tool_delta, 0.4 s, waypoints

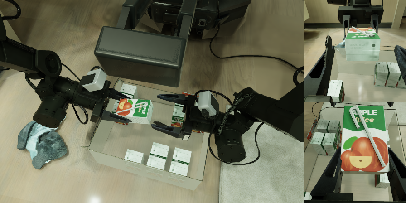R -65 532 294, 92 34 -18, -19 1 -98, 51. L 18 511 279, -98 -7 18, 18 -1 98, 79. Camera 768, 0 86 52, 100 0 0

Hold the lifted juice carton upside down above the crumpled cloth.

R522498531500507500484 L500500500500500500501
